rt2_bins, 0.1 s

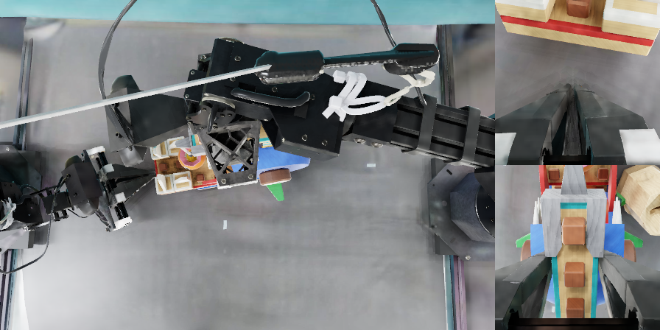R 86 3 239, -2 4 -100, 98 18 -1, 31. L 47 174 19, 35 -79 -50, -91 -41 1, 0. Camera -13 -23 721, 12 0 -99, 2 -100 0

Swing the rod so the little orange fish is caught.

0 128 128 128 128 128 128 255 128 128 128 128 128 128 255
